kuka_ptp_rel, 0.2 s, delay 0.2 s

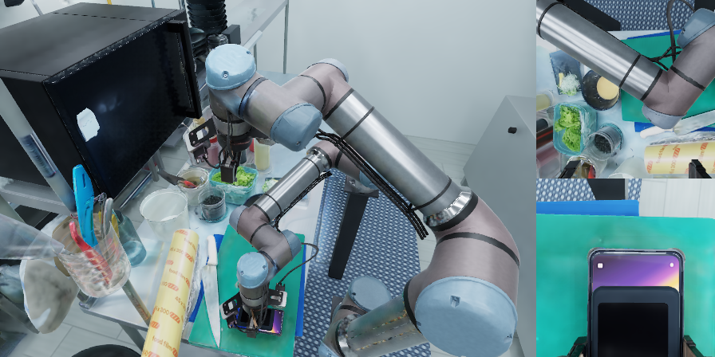R joints 149 -34 46 -102 -90 54, 309 434 66, 0 -1 -100, -10 99 -1, 77. L joints 71 -106 77 -76 -105 -24, 391 281 557, 16 -33 -93, -4 94 -34, 88. Camera 174 803 1023, 19 -71 -68, -97 -26 0

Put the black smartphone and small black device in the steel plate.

R: PTP_REL {A1 -2.96, A2 -7.51, A3 12.07, A4 -4.77, A5 -0.10, A6 1.66}
R: GRIP(62.6)
